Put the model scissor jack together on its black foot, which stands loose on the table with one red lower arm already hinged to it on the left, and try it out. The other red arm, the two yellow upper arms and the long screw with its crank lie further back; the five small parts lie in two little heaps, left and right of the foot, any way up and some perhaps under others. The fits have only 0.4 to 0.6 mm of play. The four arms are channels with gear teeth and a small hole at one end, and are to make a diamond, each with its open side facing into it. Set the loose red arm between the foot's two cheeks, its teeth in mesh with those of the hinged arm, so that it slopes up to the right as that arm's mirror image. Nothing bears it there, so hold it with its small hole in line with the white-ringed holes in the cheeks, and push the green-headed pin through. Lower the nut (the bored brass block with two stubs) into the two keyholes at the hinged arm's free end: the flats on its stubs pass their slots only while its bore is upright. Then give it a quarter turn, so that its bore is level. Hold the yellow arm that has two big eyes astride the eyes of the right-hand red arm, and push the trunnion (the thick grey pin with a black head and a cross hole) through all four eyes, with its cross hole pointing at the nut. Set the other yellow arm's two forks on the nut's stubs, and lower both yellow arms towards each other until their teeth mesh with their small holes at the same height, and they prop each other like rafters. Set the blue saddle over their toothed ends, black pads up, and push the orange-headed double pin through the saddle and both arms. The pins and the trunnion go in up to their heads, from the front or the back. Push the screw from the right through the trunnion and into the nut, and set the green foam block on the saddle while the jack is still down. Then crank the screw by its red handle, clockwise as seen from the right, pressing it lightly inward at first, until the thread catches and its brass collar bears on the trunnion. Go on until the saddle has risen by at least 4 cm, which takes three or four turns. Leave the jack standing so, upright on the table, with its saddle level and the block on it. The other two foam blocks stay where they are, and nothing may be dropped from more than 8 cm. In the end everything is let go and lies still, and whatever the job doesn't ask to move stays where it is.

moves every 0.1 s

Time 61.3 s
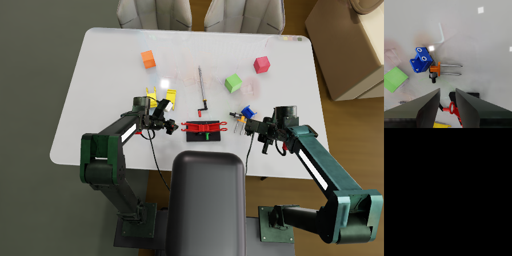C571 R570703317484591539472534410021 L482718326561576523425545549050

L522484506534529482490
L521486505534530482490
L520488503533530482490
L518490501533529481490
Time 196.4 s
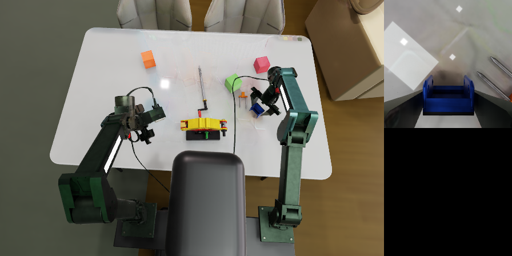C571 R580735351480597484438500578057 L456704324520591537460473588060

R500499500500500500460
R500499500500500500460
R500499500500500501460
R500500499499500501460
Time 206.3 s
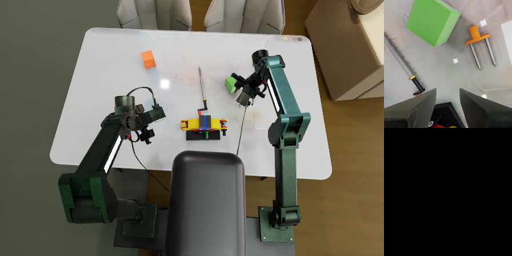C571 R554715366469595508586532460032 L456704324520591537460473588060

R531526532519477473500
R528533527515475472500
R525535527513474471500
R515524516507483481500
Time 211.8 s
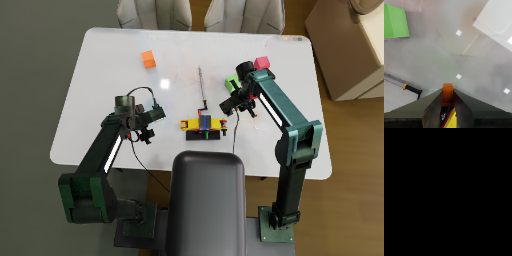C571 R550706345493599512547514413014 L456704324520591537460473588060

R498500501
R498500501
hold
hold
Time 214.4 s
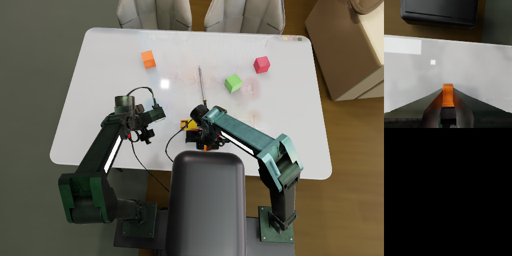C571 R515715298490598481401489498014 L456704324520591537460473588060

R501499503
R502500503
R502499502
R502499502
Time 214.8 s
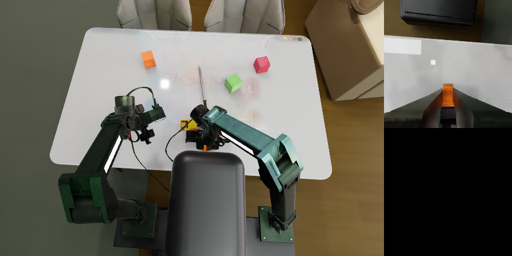C571 R515715298490598481401489499014 L456704324520591537460473588060

R502499501
hold
hold
hold
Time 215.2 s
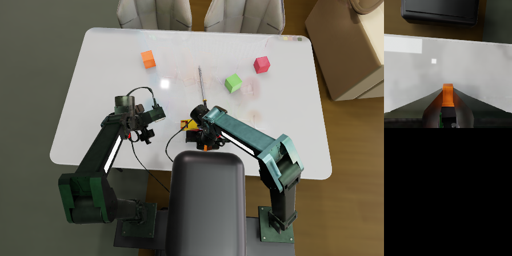C571 R515715298491598482401490498014 L456704324520591537460473588060

hold
R500501504
R500501507
R499501508
R500501507
R500500504
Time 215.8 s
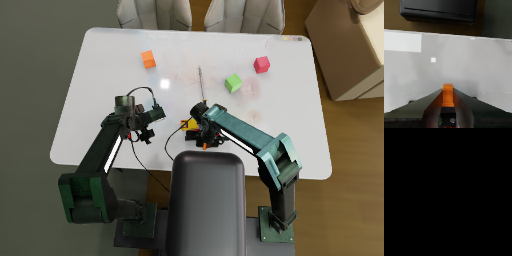C571 R515715300490598483401490499014 L456704324520591537460473588060

R500499502
R501499501
R501499501
R502500501
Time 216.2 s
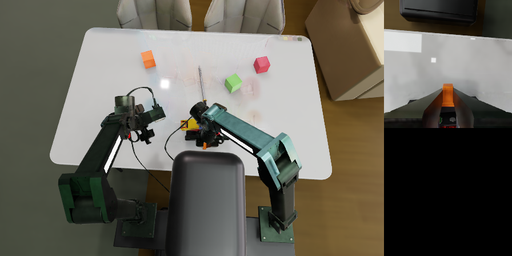C571 R515714301490598483401490499014 L456704324520591537460473588060

R503501502
R502502502
R502504502
R501505501
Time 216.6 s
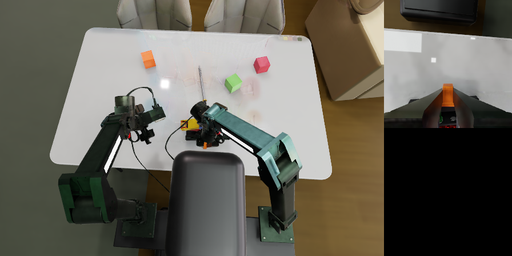C571 R515715301490598483401490499014 L456704324520591537460473588060

R500506501
R500504501
R499502501
R499500501
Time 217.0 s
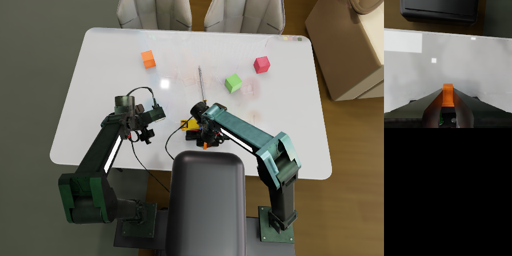C571 R515715301490598483401490499014 L456704324520591537460473588060

R498499501
R499499503
R501499504
R501500505
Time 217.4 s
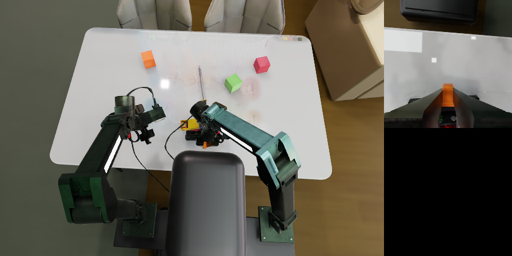C571 R515715302490598483400490499014 L456704324520591537460473588060

R500501506
R500502504
R499501502
R499501502
R499501502
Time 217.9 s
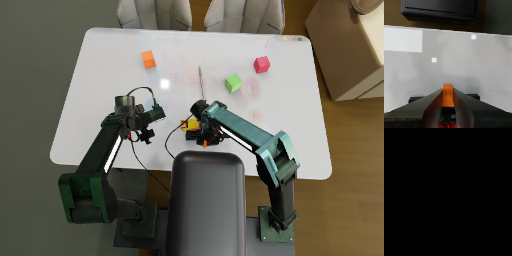C571 R515715303491598483400490499014 L456704324520591537460473588060

R499501502
hold
hold
R500499500
R500497500499500502490
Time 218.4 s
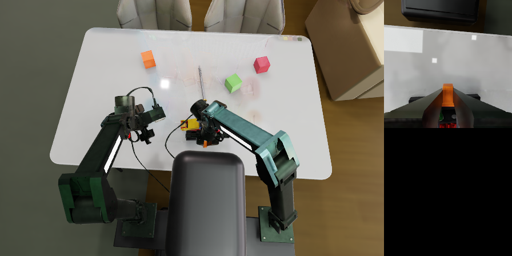C571 R515715303491598482400491499014 L456704324520591537460473588060

R500497501
R501497502
R500498503
R500499504
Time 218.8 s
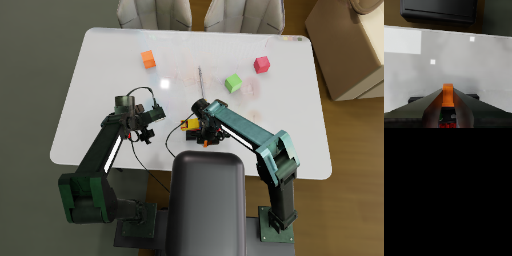C571 R515714303489598481401489499014 L456704324520591537460473588060

R499499504501500499490
R499499505501500498490
R499499506502500497490
R499498506502500498490
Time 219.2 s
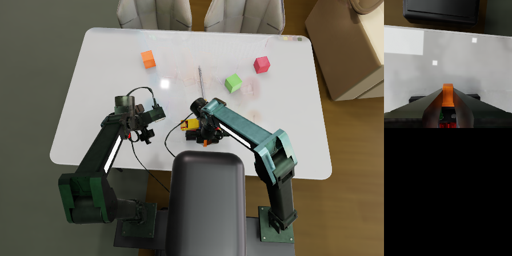C571 R515714303492598480400491498014 L456704324520591537460473588060

R500499507
R501499507
R500499508
R499500509502501502490
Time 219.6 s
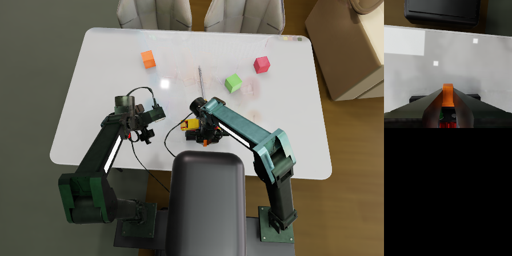C571 R515714304493597479400492498014 L456704324520591537460473588060

R500500509503501502490
R499500509503501501490
R499501509503501501490
R500500509504501501490
R499501509504501501490
R499501509504501501490
R499500508503501501490
R500501508503501501490
R499501508503501501490
R499500508503500501490
R500500508503500501490
R500500508503501501490
R499500508503501501490
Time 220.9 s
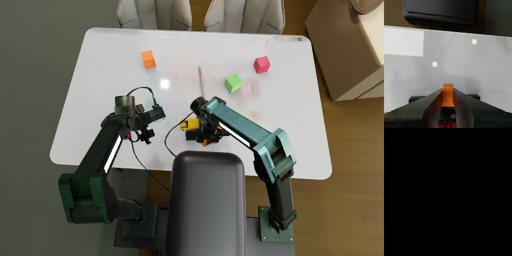C571 R515714304492597478400491498014 L456704324520591537460473588060

R499500502503501501490
R500499497504500502490
R499499495503500502490
R500497497
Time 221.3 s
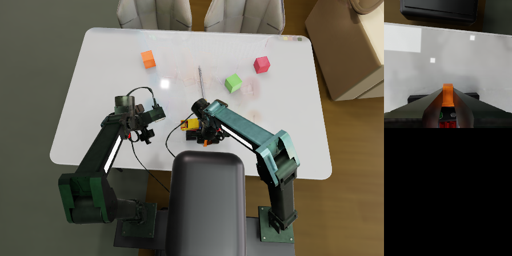C571 R515715304489598482401489498014 L456704324520591537460473588060

R501495498
R501496499
R500497499
R499496500499500498490
R498496501
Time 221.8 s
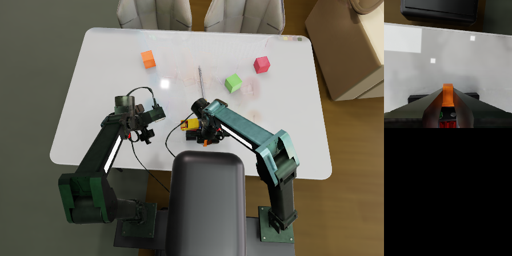C571 R515714304490598481401489498014 L456704324520591537460473588060

R499496502499500497490
R499496503
R500497504
R501498504
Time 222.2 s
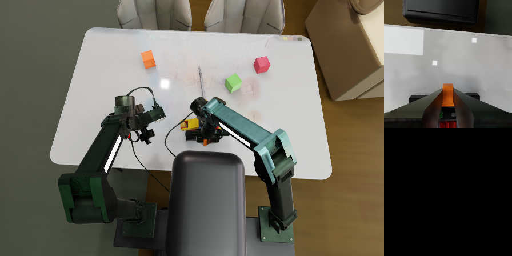C571 R515714304492598480400491498014 L456704324520591537460473588060

R501499505
R500500506502500501490
R500500506
R500500506
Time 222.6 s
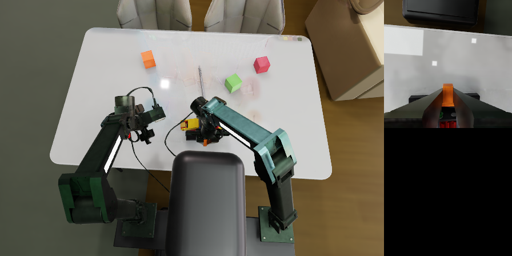C571 R515714304491597479400491498014 L456704324520591537460473588060

R500499506
R500500506
R500500506
R500500506
R500500506
R500499506
R500500506
R500500506
R500499506
R500499506
R500500506
R500501500
R500501496
R500501494502500501490
R500500495
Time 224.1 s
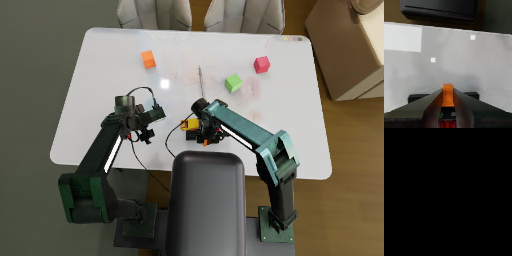C571 R515715304490598483401489498014 L456704324520591537460473588060

R501499496
R501499498
R500500498
R499499499498500498490
R498499500498501498490
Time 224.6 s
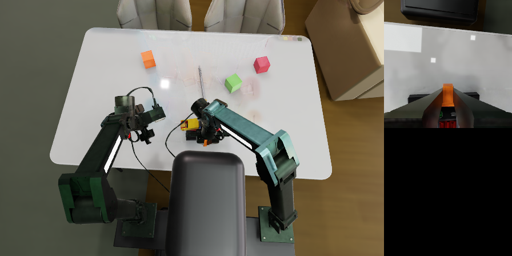C571 R515715304490598482401490498014 L456704324520591537460473588060

R499499501499500498490
R499499502500500498490
R501499503
R502499504
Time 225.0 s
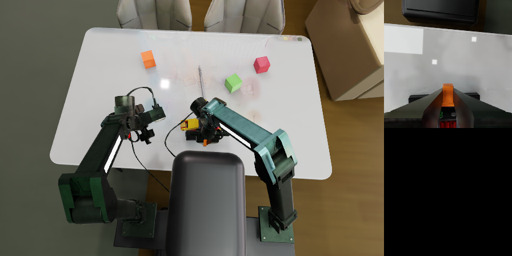C571 R515714304491598481400491498014 L456704324520591537460473588060

R501500505
R500501506501500500490
R500501506
R500501506
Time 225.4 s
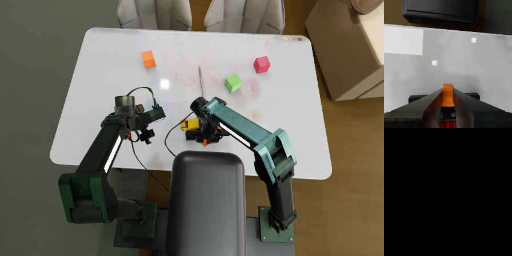C571 R515714304491597480400491499014 L456704324520591537460473588060

R500501506
R500501506
R500501506
R500501506
R500501506
R500501506
R500501505
R500501506
R500501506
R500501505
R500501506
R500499499
R500497494502500501490
R500497494
R501496495
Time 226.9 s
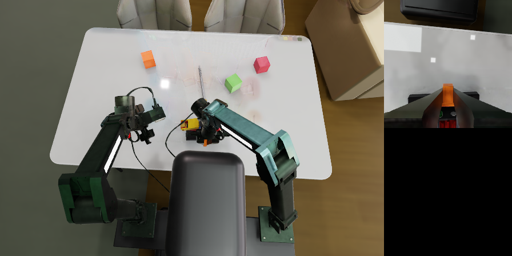C571 R515715304490598483401489498014 L456704324520591537460473588060

R502494496
R501495497
R500496498
R499496499
R498496499498500498490
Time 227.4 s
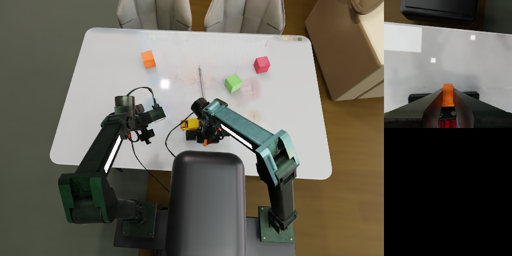C571 R515714304490598482401490498014 L456704324520591537460473588060

R499496500
R499496501500500497490
R500496502
R502497503
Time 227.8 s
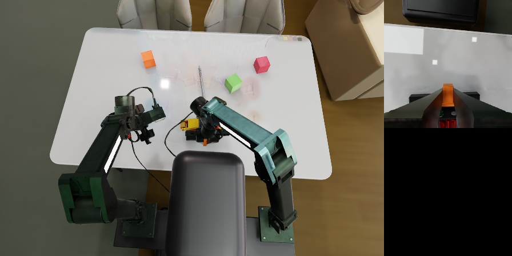C571 R515714304491598480400491499014 L456704324520591537460473588060

R501498504501499500490
R500499505
R500499504
R500499505
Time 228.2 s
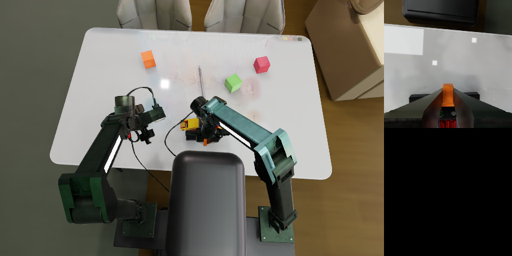C571 R515714304491598480400491498014 L456704324520591537460473588060

R500499505
R500499505
R500500505
R500500505
R500499505
R500499505
R500499505
R500500505
R500500505
R500499505
R500499504
R499501503502500495490
R498503501502500490490
R500503502503500491490
R501499490497500496490
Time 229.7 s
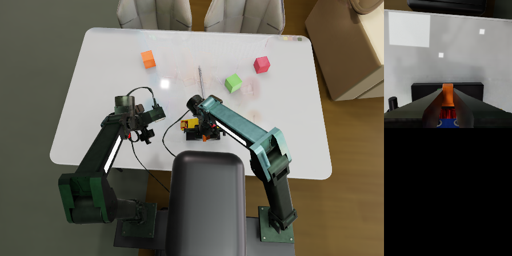C571 R515715309498599487400497498014 L456704324520591537460473588060

R501498484494499498490
R500499485494499497490
R499498485494499497490
R499498486494499496490
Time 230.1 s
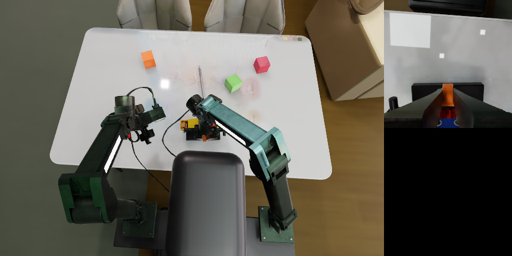C571 R515715309499599486400498499014 L456704324520591537460473588060

R499498487495499496490
R500498488495499496490
R501498489496499497490
R502499489496499497490
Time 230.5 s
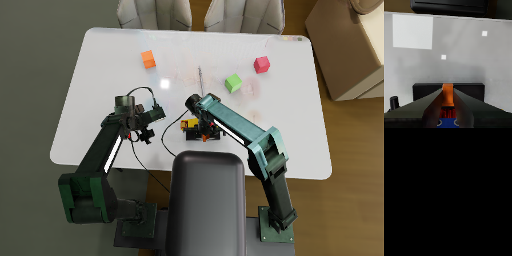C571 R515714309500599485400500499014 L456704324520591537460473588060

R500500489496499498490
R500500490496499499490
R500500490496499499490
R500500490497499499490
R500500489497499499490
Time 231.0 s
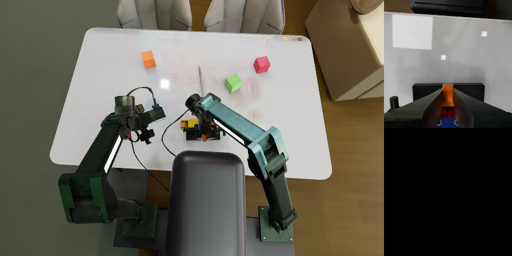C571 R515715309500599485400500499014 L456704324520591537460473588060

R500500489497499499490
R500500490497499499490
R500500490497499499490
R500500491497499499490
R500500491496499499490
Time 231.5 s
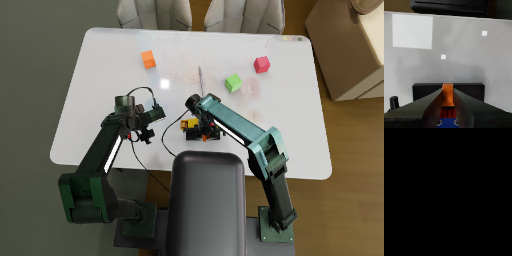C571 R515715309500599485400500499014 L456704324520591537460473588060

R500499491496499499490
R499500493497499500490
R500500494
R500500494
R500500494
R500500494
R500500495
R500500495
R500500495
R500500495
R500500495
R500500495
R499500496
R499500496
R499499496
R500500496
R500500496
R499500497
R499500497
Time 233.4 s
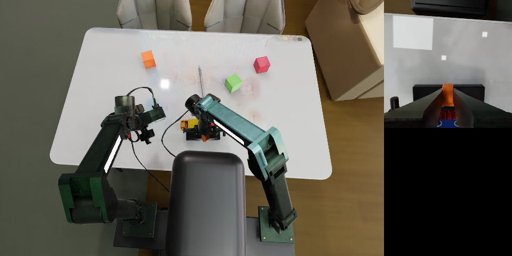C571 R515714309500599484400500499014 L456704324520591537460473588060

R500500498
R500500498
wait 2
R499500502500500500508
R499501505
R500501507
